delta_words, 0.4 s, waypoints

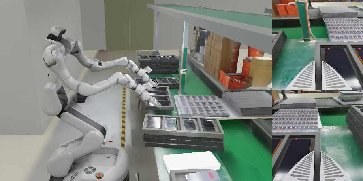R 184 777 1777, 78 62 -4, -4 0 -100, 16. L 203 780 2245, 78 62 -4, -4 0 -100, 16. Base. Camera 878, 0 34 94, 100 0 0

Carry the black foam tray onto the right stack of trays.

R left 4 up 74 near 113 tipaway 0 close 10 L left 2 up 74 near 113 tipaway 0 close 10
